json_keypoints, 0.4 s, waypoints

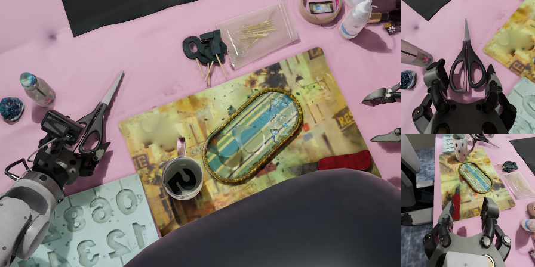R 271 -354 126, 20 88 -44, 97 -23 -1, 65. L 467 143 29, 58 -58 -57, -76 -65 -11, 83. Camera 183 12 1005, 20 -8 -98, -38 -93 0
{"right": {"points": [246.2, -459.0, 178.8, 229.0, -344.1, 126.6, 312.0, -363.6, 126.0]}, "left": {"points": [397.6, 213.0, 96.8, 428.3, 109.4, 23.3, 506.4, 176.3, 34.5]}}

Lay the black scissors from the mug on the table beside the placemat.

{"right": {"points": [246.1, -459.0, 178.7, 229.1, -344.2, 126.5, 311.8, -363.6, 126.0]}, "left": {"points": [396.6, 212.3, 91.4, 419.9, 102.4, 16.8, 512.8, 181.9, 30.0]}}
